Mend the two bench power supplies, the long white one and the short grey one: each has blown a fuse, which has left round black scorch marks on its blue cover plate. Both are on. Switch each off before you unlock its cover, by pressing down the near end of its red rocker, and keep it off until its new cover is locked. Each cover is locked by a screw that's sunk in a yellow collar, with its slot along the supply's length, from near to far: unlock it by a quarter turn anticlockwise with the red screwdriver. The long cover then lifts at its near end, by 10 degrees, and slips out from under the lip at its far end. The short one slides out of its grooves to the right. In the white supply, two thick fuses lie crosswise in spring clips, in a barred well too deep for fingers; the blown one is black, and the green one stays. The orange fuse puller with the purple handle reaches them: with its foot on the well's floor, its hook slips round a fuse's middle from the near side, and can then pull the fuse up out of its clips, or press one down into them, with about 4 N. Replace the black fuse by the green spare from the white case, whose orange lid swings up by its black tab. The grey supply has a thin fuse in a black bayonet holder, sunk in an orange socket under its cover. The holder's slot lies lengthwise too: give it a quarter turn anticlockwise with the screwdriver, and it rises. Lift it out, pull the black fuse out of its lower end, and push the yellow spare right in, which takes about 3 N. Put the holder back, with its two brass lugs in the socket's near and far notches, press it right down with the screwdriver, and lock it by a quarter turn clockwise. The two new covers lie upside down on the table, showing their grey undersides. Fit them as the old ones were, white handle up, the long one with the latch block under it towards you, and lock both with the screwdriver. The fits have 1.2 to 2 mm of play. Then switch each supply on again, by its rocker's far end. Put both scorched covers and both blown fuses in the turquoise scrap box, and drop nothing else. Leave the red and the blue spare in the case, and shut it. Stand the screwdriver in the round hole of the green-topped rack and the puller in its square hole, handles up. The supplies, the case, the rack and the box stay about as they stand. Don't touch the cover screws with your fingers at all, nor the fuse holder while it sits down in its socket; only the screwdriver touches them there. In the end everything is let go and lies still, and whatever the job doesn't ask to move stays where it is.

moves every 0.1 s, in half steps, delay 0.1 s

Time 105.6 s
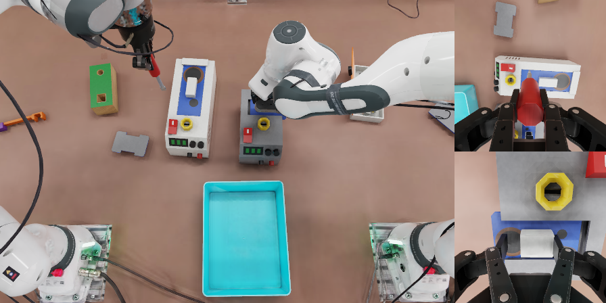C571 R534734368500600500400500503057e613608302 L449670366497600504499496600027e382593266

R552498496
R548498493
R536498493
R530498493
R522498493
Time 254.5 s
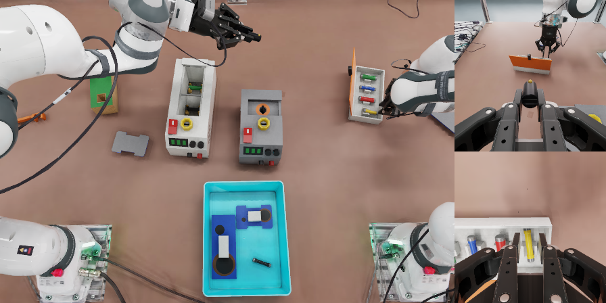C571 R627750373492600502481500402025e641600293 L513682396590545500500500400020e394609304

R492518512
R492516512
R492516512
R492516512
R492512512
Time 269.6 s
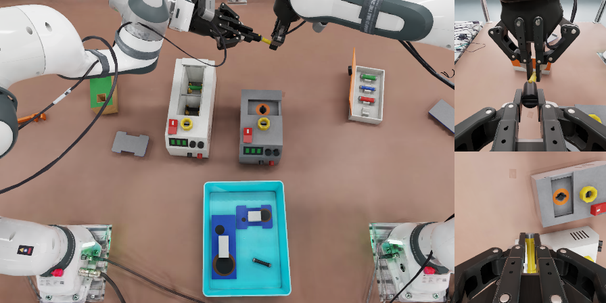C571 R529691394483598492478488403011e620612310 L513682396589545500500500400020e394609304

R490500494
R492500492
R492498492500502500490
R490498490502498500490
R490498494504492500490
R490496496506486500490
R488496498508482500490
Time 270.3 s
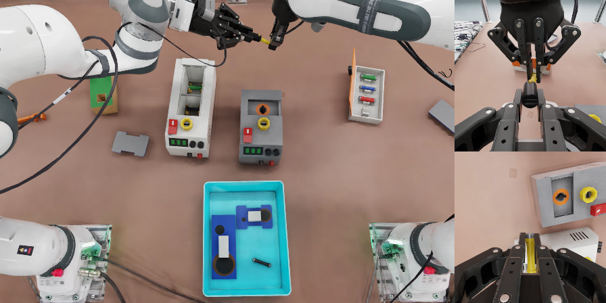C571 R529691394484598492481489402011e619612310 L513682396590545500500500400020e394609304

R488496500510480502490
R486496502510478502490
R486496502510478502490
R482494501510480502490e492496492
R476492501508484504490
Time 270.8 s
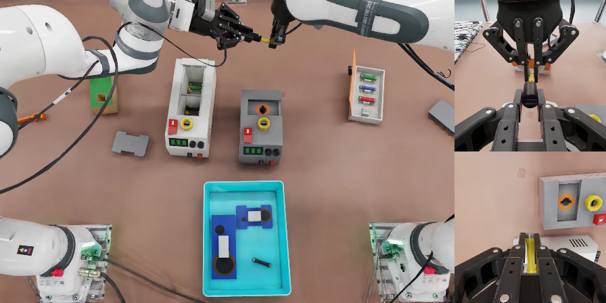C571 R529691396486599495493494400011e618612310 L513682396590545500500500400020e394609304

R470490501506488504490
R468488501506492502490
R464488501504494502490
R462486501502494504490
R468488501
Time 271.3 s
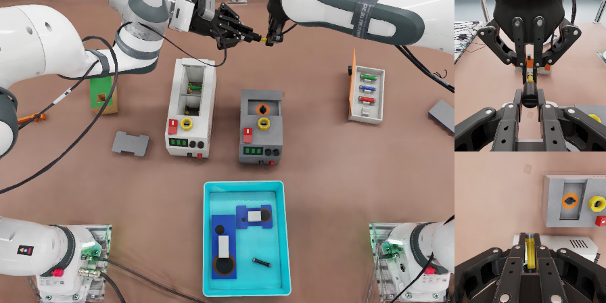C571 R525689396485599498498498400011e617613310 L513682396590545500500500400020e394609304

R474492501
R474490501
R472490501502496502490
R470488501
R466486501 L504500496
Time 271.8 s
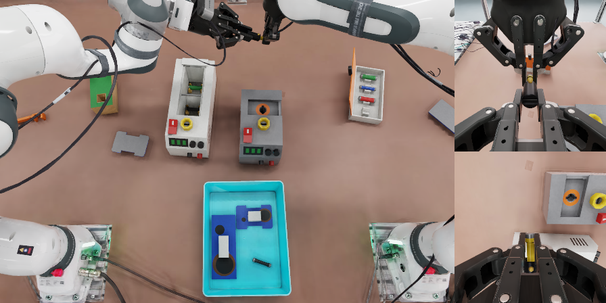C571 R524689397486599498499498400011e616614311 L512682397590545501501500400020e394609304

R468486499 L504500496
R468488497500498506490 L504500494
R468488497500498506490 L504500494
R468488497500498506490 L506500494
R468488497502498506490 L506500494
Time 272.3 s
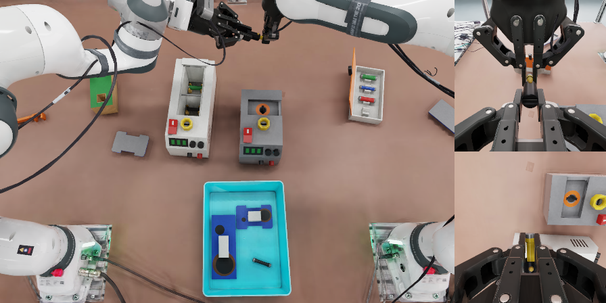C571 R524689397487599498500498400011e615615312 L512682397590545501501500400020e393609304

R468488497502498508490 L506500494
R468488497502498508490 L506500494
R468488497502498508490 L506500494
R474492495502498508490 L506500494
R480494495502498508490 L506500494
R484496496502498508490 L506500494
R490498494502498508490 L506500494
R496502494502500508490 L506500494
R500504492502500508490 L506500494
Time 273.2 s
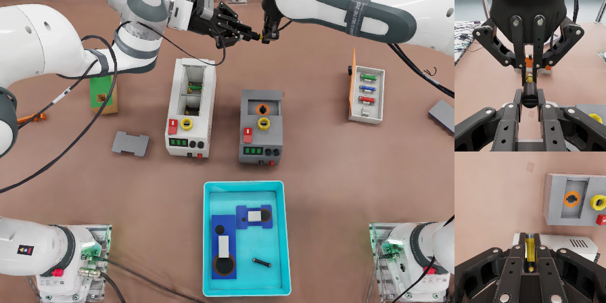C571 R524689397487599498500498400011e615615312 L512682397590545501501500400020e393609304

R502504492502500508490 L506500494
R500502492502500508490 L504500496
R500502490500500508490 L504500496
R500500490500502508490 L504498496
R500500492500502508490 L504498496
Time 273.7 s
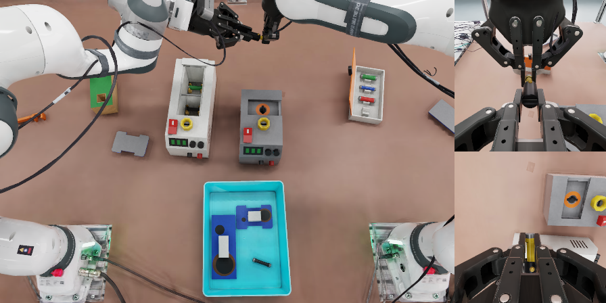C571 R524689398487599498501498400011e615615312 L513682397589545501501500400020e394609304

R500500490500502508525 L504498496
R500500490500502508525 L504498496
R500500490500502508525 L504498496
R504502488500502506514
R501502482 L492500508
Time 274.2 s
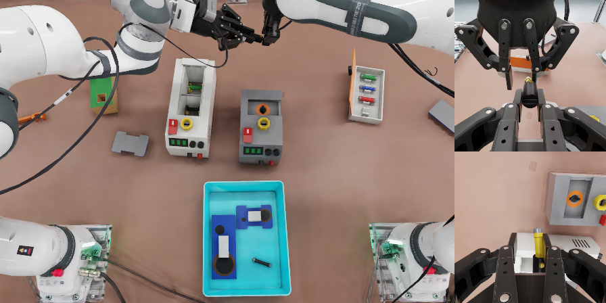C571 R524689399486599499500499400036e615615312 L514682395590545500500500400020e394609304

R499500480 L490500510
R501500480 L490500510
R501500480 L490500510
R504502488 L492500508
R510504496 L492500508
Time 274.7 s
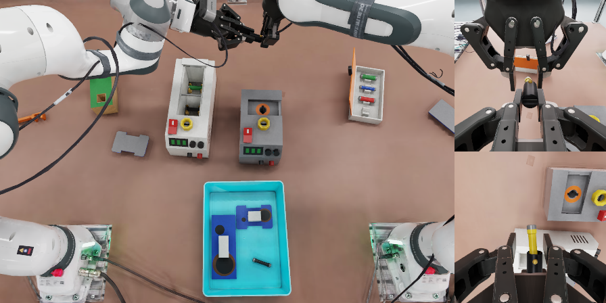C571 R522689396483599499501499400036e616613310 L514682396590545500500500400020e394609304

R514506504 L494500506
R510506506 L496500504
R506504506
R502500504
hold
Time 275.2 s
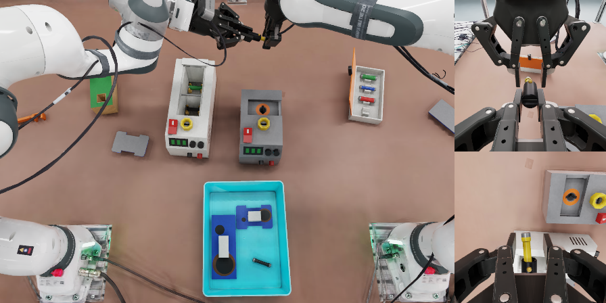C571 R524689396484599498500498400036e617612310 L513682397590545501501500400020e394609304

hold
R510490502
R522480503
R550468503
R574458502
R574462496
R586474493500502494500 L502502496504502502490
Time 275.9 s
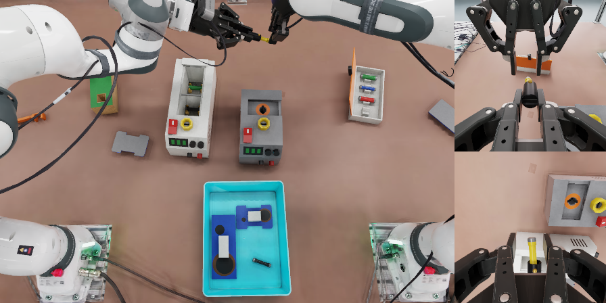C571 R531685399483599499500499400036e620610308 L513682397590545501501500400020e394609304

R590490489500504492500 L502504494508504506490
R596500489500506492500 L504506492512506508490
R576504490500504494500 L504506492510506508490
R578506494502504496500 L504508490516508510490
R582508498504506496500 L504512488520512515490
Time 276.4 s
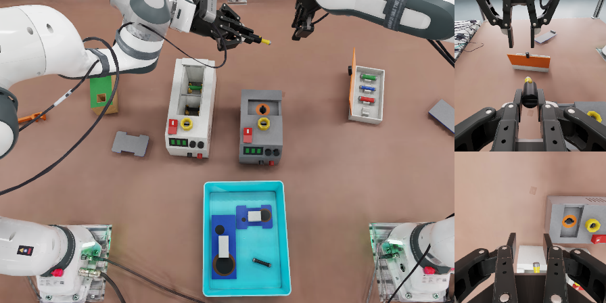C571 R545684399487599500499500400036e625606303 L514683395588547499498503400020e394609304

R592510501504506496500 L506514488523514519490
R576506500504506496500 L504510492522510515490
R576510500504506496500 L504508492522510515490
R578514502506506496500 L504510490524512517490
R586520503506506496500 L502512486527516519490
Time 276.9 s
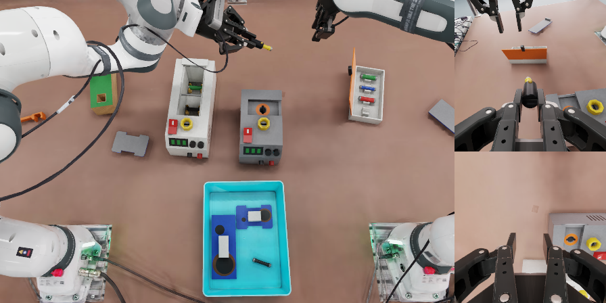C571 R561687400490600502495501400036e628602297 L515686393583555497488513401020e396609303

R570516502504504498500 L502508490522512515490
R572520500504504498500 L502506488524512515490
R574524502506504498500 L500508488524514517490
R582530502506506498500 L500510486527516519490
R566524500506506498500 L498504490522512515490
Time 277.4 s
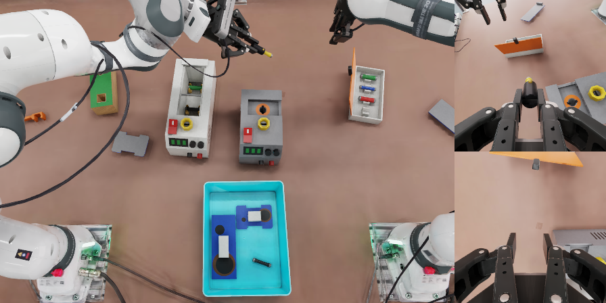C571 R575692401493600504493503400036e631600293 L517688390577563497478522405020e398609302

R566526500504504498495 L500504488522514515490
R566530502506504498495 L498506488524516517490
R574538504506504498500 L498508486525518519490
R560528502506504498500 L500504490520514515490
R562532502504504498500 L500504488520514515490
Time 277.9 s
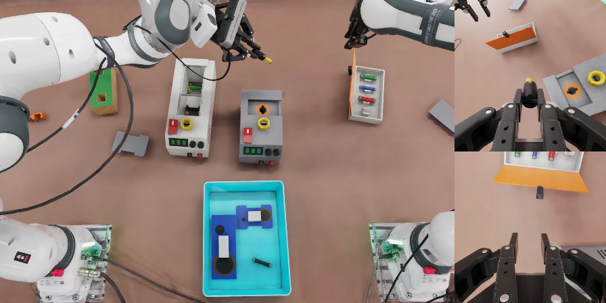C571 R588700402494600506490505401031e633599291 L518691388571571497466530411020e400609301

R562536502506504496500 L500506488522516517490
R570544504506504496500 L500508486523518519490
R558534504506502496500 L500502488518514515490
R562538506506502494500 L502502488518514515490
R564542508506502494500 L500504488518516515490
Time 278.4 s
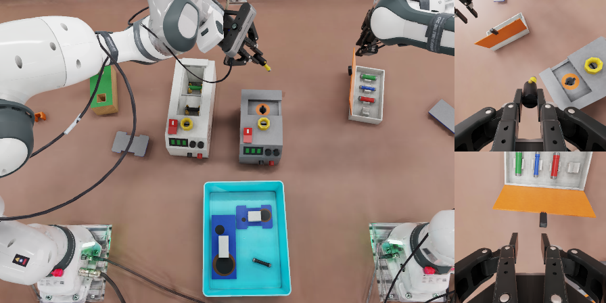C571 R598709403495600507487506401031e635599292 L519693386564577498454535418020e402609300

R570550510506502492500 L500506486520518517490
R558540510506500492500 L500504488514514514490
R558548512506500492500 L502504486514516514490
R558556516506500492500 L502506486514518516490
R566566518506500492500 L503508482515522518490
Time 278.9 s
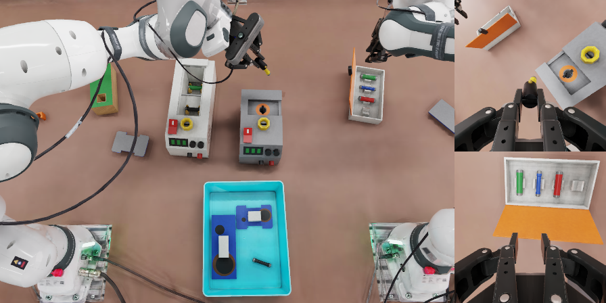C571 R608716402497600509485508401031e636599292 L519695384557582499444538426020e403609299

R551556520504500494500 L502504486512518516490
R551562522504500494500 L504506486510518516490
R553566524504500494500 L504508488510520516490
R559574524504500494500 L506512488511522518490
R547560519504500494500 L508512492510518514490
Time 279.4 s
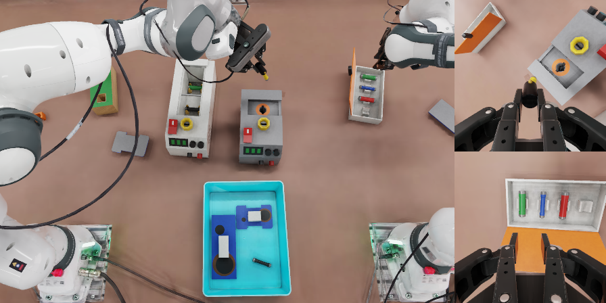C571 R619728403499599511483511402031e639601296 L519696380547588499431537438020e406609298

R547566521504500494500 L512514490510520514490
R547570521504500494500 L512518490510522516490
R549574521504500494500 L512518488511526518490
R543586523 L514520486513530522490
R533596525e504544570 L516520484513536524490
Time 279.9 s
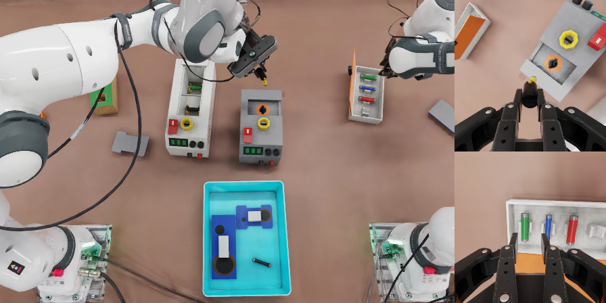C571 R629740404501599512483512402031e641605303 L520699377538593500420532450020e408611299

R519578525e498538560 L514516488511530520490
R507568524 L516518488509534520490
R497556526 L514520488511538522490
R495536528 L514524486511544526490
R497522528 L518524485509546528490
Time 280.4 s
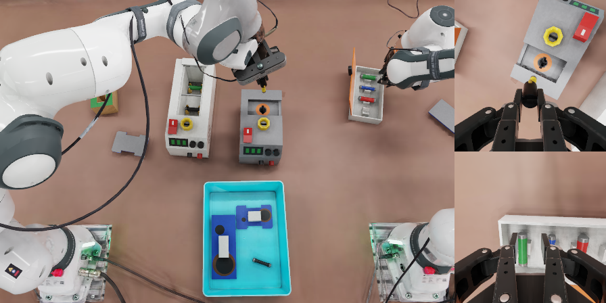C571 R631751404500599512482512402031e642609310 L522702373523597500408522469020e413614299

R497514528 L523528483509546528490
R499508526502500494500 L525530483509546528490
R499508524502500494500 L524546485509544526490
R499510524 L520556489507540524490
R497510520 L516552494505532518490
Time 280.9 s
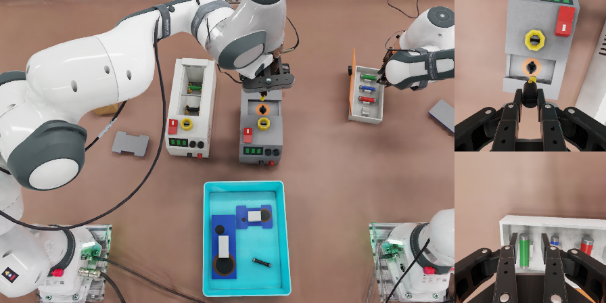C571 R632752405501599513483513402031e642610311 L524707369507600501401507492020e420620301

R496510514 L512548500502522512490
R498506508 L508540506502514506490
L504534508502510504490
L502528506502510502490
R502496496 L506522504502508502490
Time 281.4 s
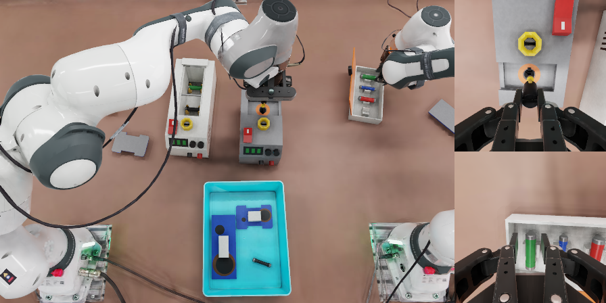C571 R631754408503599513482513403031e641612313 L524716368501600501400501500020e424625302

R502496496 L508522504502508500490
R500496496 L510522504504508500490
R500496496 L510524504504508498490
R500496496 L510522504504508498490
R500496494 L508518502504508500490
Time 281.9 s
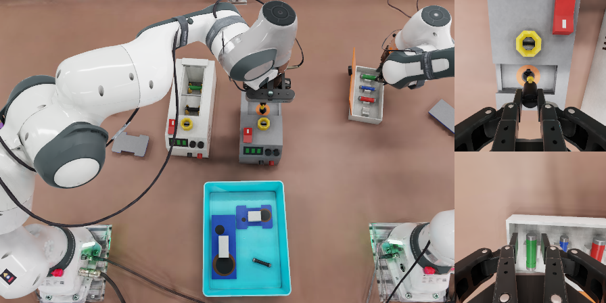C571 R631754408503599513482513403031e641612313 L524719368500600501400500500020e425626303

R500496494 L506512500504508500490
R500496494 L506508500504508500490
R500496496 L506506500504508500490
R500496496 L506506500502508500490
R500496494 L504506500502506500490
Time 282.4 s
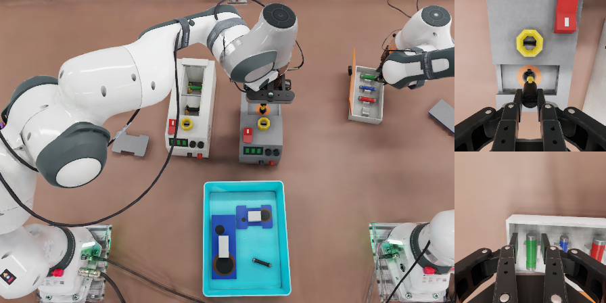C571 R631754408503599513482513403031e641612313 L525720368500600502400500502020e425627303

R500496494 L502504500
R500496494
R500496494
R500498494
R500498494
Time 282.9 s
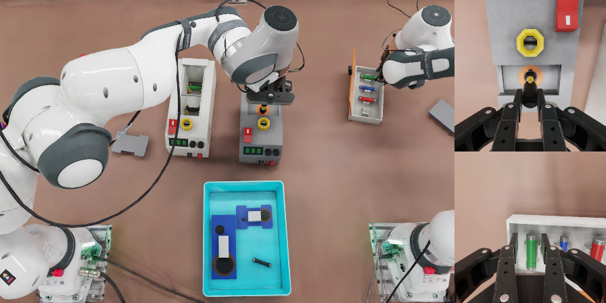C571 R631753408503599513482513403031e641612313 L525721368500600502400500504020e426627303

R500500496
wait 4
L500502500
hold
L500506500
L502510500
L502512500
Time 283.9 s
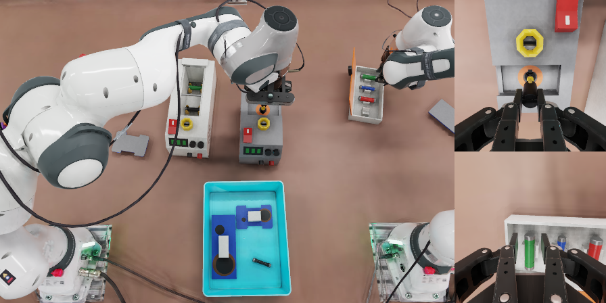C571 R631753407503599513482513403031e641611313 L525721368500600502400500504020e426627303

L502514502
L502518502
L502522502
L502526502
L502526500
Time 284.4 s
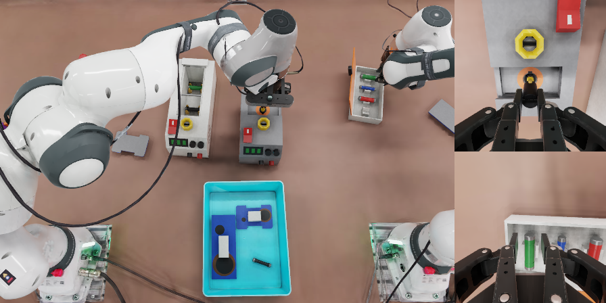C571 R631753407503599513482513403031e641611313 L525724368500600502400500504020e426628303

L502520502
L502518502
L502516502
L502516502
L502516502
